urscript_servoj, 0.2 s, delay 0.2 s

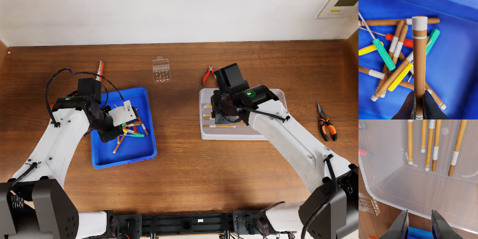R joints 23 94 73 -46 1 109, 357 -107 147, 35 14 -93, -93 -2 -36, 22. L joints 1 91 65 -55 11 66, 309 225 103, 12 -20 -97, -90 -43 -3, 8. Camera 67 30 794, 37 -2 -93, -3 -100 1
servoj([0.3929, 1.6411, 1.2764, -0.8097, 0.0092, 1.9079]) # right
rq_move(196) # right
servoj([0.0229, 1.5873, 1.1408, -0.9607, 0.1974, 1.1542]) # left
rq_move(235) # left

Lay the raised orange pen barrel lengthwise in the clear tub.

servoj([0.5158, 1.4827, 1.0901, -0.6532, 0.0653, 1.8384]) # right
rq_move(181) # right
servoj([-0.1382, 1.6873, 1.3309, -1.1058, 0.2045, 0.9089]) # left
rq_move(255) # left
